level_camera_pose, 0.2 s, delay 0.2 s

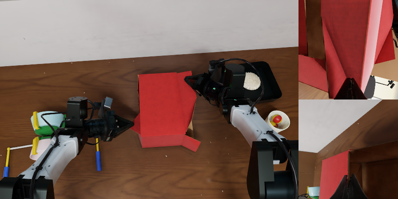R 132 730 469, -68 38 62, 52 85 5, 2. L -71 752 307, 89 37 26, 36 -93 9, 0. Camera 896, -1 88 47, 100 1 0
R533683367432538562552585505002 L482688327589537526536407509000

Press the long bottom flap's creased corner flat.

R533683367432538562552585505000 L483698321589538525536407510000
